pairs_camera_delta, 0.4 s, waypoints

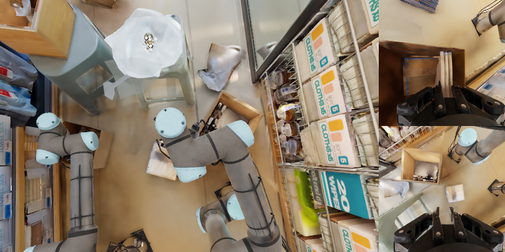R -63 23 864, -5 11 99, -43 90 -12, 32. L -581 135 1148, -9 50 86, -22 83 -51, 26. Camera 1341, 0 -14 -99

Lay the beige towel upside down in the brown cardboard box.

R: position x=+73 y=-16 z=+15 rotation rx=+0.4 ry=-1.1 rz=+2.4 grip=-1 | L: position x=+15 y=-54 z=+42 rotation rx=+14.8 ry=+3.4 rz=-0.6 grip=-26
